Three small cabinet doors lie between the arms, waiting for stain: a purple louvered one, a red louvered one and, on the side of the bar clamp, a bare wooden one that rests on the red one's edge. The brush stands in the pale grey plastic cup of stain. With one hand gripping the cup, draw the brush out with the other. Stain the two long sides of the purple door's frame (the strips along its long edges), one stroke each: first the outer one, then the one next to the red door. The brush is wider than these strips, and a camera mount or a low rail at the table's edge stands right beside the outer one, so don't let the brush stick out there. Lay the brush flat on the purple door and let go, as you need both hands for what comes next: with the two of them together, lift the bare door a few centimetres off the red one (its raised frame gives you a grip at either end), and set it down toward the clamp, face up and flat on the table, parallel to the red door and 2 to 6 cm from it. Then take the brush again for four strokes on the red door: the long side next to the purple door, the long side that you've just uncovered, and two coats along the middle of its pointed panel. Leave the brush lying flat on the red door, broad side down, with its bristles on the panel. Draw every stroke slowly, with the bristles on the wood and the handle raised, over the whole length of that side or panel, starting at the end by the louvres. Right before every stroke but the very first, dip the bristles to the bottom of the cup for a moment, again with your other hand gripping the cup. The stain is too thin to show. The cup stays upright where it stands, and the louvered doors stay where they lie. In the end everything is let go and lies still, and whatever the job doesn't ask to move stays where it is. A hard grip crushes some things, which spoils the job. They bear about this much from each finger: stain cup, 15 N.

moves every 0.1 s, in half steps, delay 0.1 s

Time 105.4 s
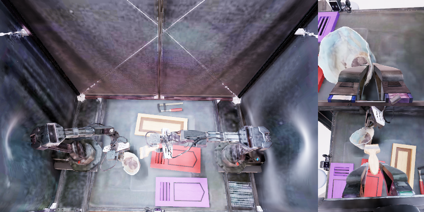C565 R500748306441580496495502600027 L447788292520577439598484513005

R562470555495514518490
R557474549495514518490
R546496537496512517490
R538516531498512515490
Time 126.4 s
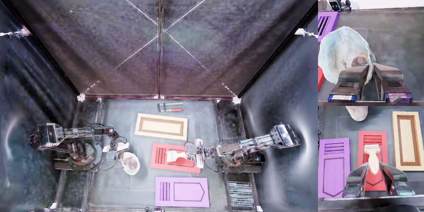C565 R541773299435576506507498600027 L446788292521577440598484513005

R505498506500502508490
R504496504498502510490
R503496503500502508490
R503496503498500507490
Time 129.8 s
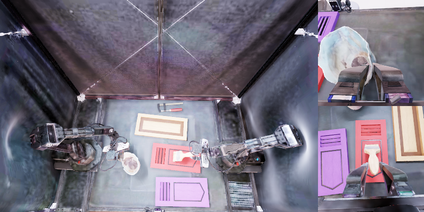C565 R550777300440579506510501600027 L446788292521577440598484513005

R550512493500498482490
R547510493500498482490
R547510493500496482490
R546508491500496482490
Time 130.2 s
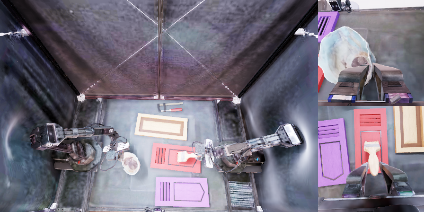C565 R559777299448585505510500599027 L446788292521577440598484513005

R546506491500498482490
R546506491501498483490
R544506493501496483490
R544506493498498483490
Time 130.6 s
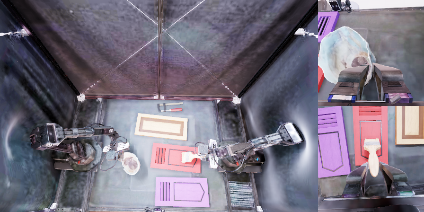C565 R565777298454589505510500600027 L446788292521577440598484513005

R544506493498498483490
R546506494499498484490
R544506493501496483490
R544506493499498484490
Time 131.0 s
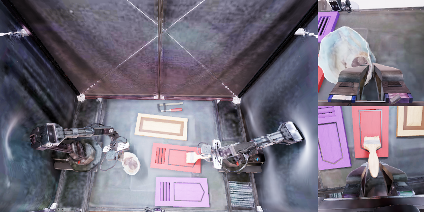C565 R572777297461592504510500600027 L446788292521577440598484513005

R546506494499498484490
R543506494499498484490
R533506495499498487490
R529506496501498489490
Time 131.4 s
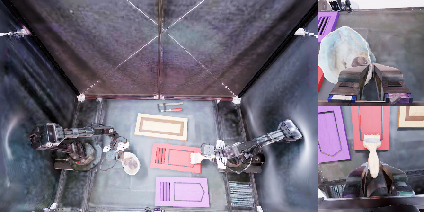C565 R579777296468595503509500600027 L446788292521577440598484513005

R526506496501498489490
R524506497502498490490
R524506497500498492490
R517504498500498492490
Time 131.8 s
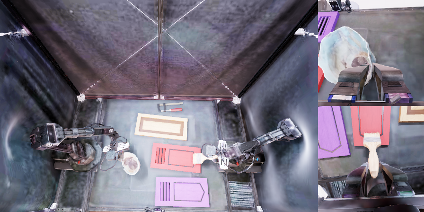C565 R583777296471596502509500600027 L446788292521577440598484513005

R517506498500498492490
R520506498500498492490
R517506498502498493490
R513506499502498493490
